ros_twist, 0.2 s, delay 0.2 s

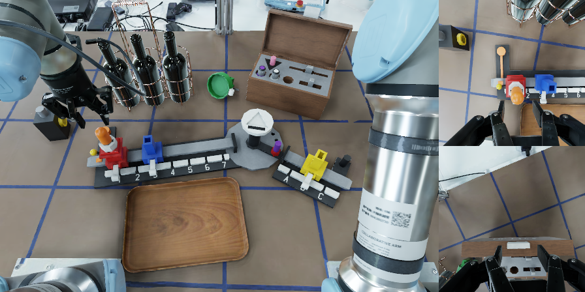R 788 -262 275, 0 0 -100, -34 -94 0, 62. L 390 307 202, -1 0 -100, 17 -99 0, 51. Camera 4 6 702, 54 1 -84, 1 -100 -1

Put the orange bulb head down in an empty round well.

right_twist: {linear: {x: 0.000, y: 0.000, z: 0.000}, angular: {x: 0.00, y: 0.00, z: 0.00}}
right_gripper: {position: 0.062}
left_twist: {linear: {x: 0.000, y: 0.000, z: -0.072}, angular: {x: 0.02, y: -0.02, z: -0.02}}
left_gripper: {position: 0.050}
